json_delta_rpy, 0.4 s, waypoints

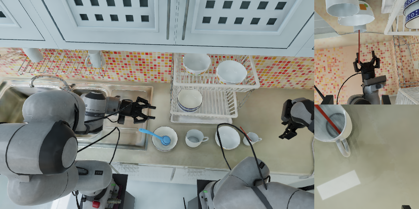R 329 -647 169, -1 12 -99, 90 -43 -6, 88. L 335 46 288, 2 -97 -24, 99 -1 12, 51. Camera -114 -17 1105, 52 5 -85, 7 -100 -2

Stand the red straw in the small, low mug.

{"right": {"position": {"x": -0.2, "y": -0.3, "z": 0.0}, "rotation": {"roll": -0.1, "pitch": 0.1, "yaw": 0.1}}, "left": {"position": {"x": -10.5, "y": 3.6, "z": -2.8}, "rotation": {"roll": 1.0, "pitch": 1.2, "yaw": -0.5}, "grip": 0.57}}
